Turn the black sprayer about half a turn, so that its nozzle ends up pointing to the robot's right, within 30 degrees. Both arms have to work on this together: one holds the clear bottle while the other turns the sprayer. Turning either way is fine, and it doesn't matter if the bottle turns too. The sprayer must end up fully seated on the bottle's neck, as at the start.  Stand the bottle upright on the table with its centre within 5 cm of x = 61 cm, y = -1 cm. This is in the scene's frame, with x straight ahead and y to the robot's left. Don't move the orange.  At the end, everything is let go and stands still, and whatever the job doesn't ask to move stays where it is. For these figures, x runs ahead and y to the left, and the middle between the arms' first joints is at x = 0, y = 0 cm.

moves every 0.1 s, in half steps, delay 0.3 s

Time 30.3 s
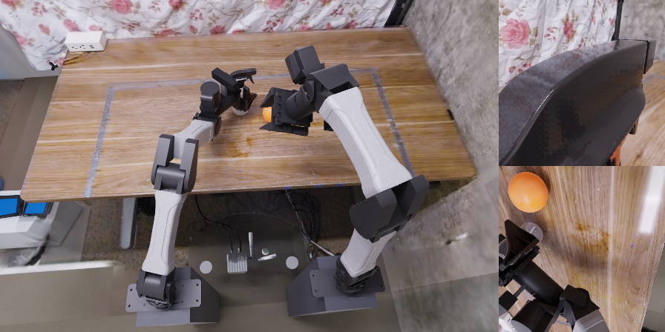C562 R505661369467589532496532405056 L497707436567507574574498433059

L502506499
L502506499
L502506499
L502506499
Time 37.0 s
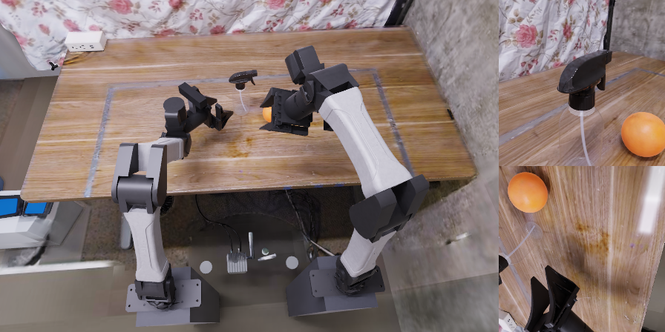C562 R505661369467589532496532405056 L476698411568509572573498432074

L496490502
L498490501
L498490501
L498490501
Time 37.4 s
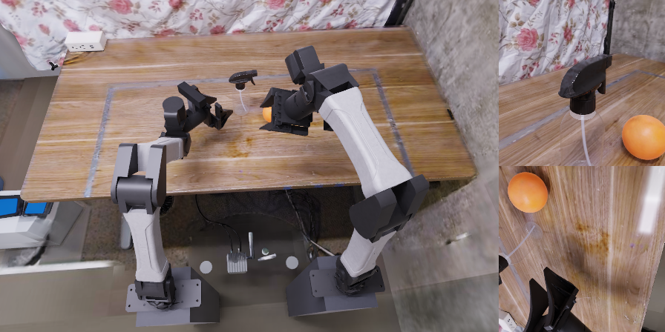C562 R505661369467589532496532405056 L475697411568508573573498432074

L500490500
L498490501
L500492500
L500492500
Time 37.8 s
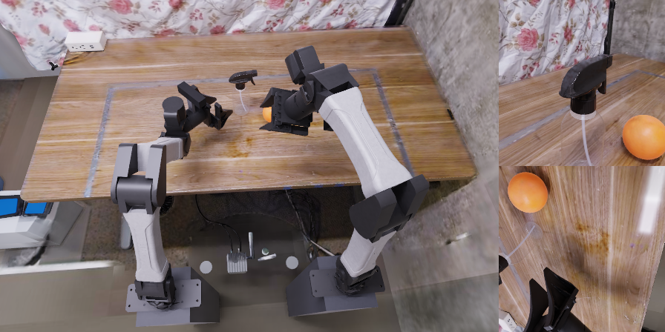C562 R505661369467589532496532405056 L475697411568508573573498432074

L500492500
L500492500
L500492500
L500494500
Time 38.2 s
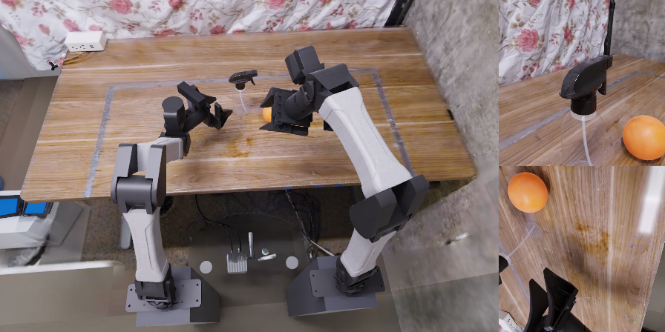C562 R505661369467589532496532405056 L475697411568508573573499432074

L500494500
L500494500
L500494500
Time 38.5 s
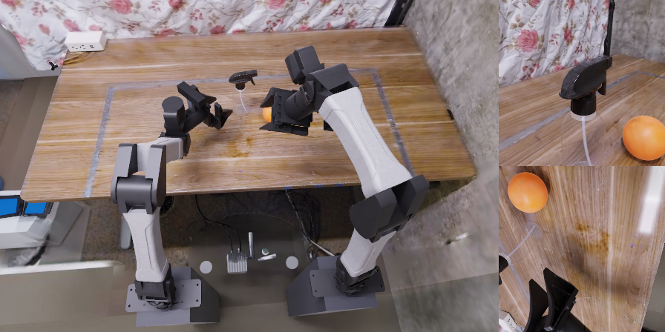C562 R505661369467589532496532405056 L475697411568508573573499432074

done
